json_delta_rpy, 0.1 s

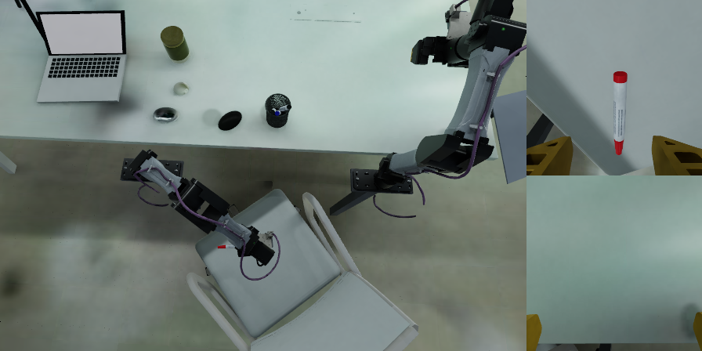R 277 -449 314, 46 1 -89, 0 -100 -1, 93. L -222 67 -173, 2 6 -100, -99 -14 -2, 47. Camera -273 -3 1028, 26 1 -97, 5 -100 0

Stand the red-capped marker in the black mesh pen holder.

{"left": {"position": {"x": -0.4, "y": 0.4, "z": -1.1}, "grip": 0.49}}
